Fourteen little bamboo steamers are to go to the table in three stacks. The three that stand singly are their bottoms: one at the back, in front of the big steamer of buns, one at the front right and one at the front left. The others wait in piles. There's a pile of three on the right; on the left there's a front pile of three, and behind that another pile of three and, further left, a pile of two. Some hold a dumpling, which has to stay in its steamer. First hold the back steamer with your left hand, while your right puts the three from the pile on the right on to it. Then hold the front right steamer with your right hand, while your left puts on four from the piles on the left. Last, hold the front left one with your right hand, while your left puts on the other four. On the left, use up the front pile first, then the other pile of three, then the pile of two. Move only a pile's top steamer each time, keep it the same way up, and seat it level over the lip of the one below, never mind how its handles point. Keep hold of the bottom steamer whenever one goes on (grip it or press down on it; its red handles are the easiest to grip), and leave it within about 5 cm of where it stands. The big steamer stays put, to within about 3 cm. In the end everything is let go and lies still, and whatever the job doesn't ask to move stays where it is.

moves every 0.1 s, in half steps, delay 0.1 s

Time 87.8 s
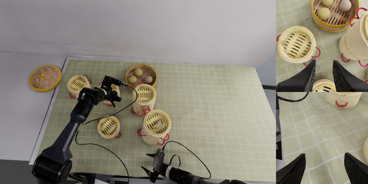C563 R507722260426556537543496590061 L465682341521585548593499463028

R361474560505518496500 L394546582501468502500
R373472579500522497500 L397542582503468500500
R407468595497522500500 L410544574504470502500
R434464606494520502500 L423546566504474502500
R463472606494518502500 L448548550504480502500
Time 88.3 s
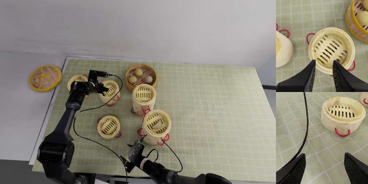C563 R484717273431556546554497584061 L446692354510586550598499482028

R479480600496516501500 L471548540504486502500
R483502574498510501500 L488536526504490502500
R482520554 L494526518504494502500
R481524534 L496516508
R481516524 L498508504
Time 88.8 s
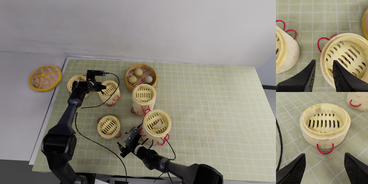C563 R480719288436559550562502578061 L441701361506585552600499490028

R484498518507498502500 L500504503
R487486516508500504500
R490482516508500504500
R490484516507498502500
R489484515507498502500
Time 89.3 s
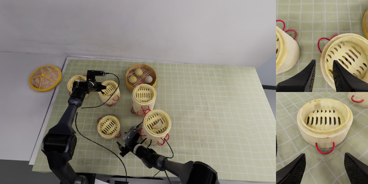C563 R480721289436559549563502578061 L441701361505585552600500490028

R490484513507500502500
R492488512507498502500
R492488512507498502500
R492488512507500502500
R492488512507500502500
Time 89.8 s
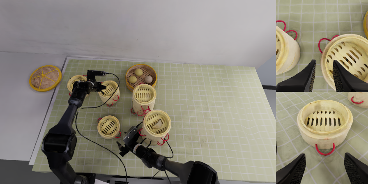C563 R479721289436559549562502578061 L441702361505585553600500491028

R492488512507500502500
R492486512506498501500
R492486512506498501500
R493488511506498501500
R493488511506498501500
R493488511506500501500
R487494516506500501500
R479500522506498501500
R472510529506498501500 L500514503
R465518534507500502500 L501526504
R467520532507500502500 L500548510500498500500
